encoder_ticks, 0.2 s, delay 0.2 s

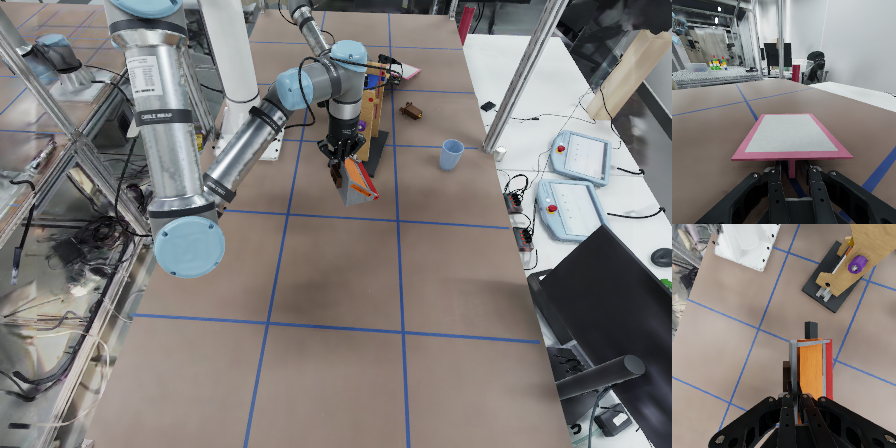R joints 61 -83 135 -121 129 -78, 388 -447 317, -5 -2 -100, 93 37 -5, 7. L joints -33 -123 -72 -79 -61 -128, 609 460 18, 45 77 -46, 87 -50 0, 34. Camera 414 -1141 1008, -3 58 -82, 100 6 0
2747,1108,3589,673,3511,1158,7,1667,650,1227,1155,1355,594,34

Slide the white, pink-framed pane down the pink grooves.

2747,1108,3589,673,3511,1158,0,1667,649,1228,1155,1356,594,0
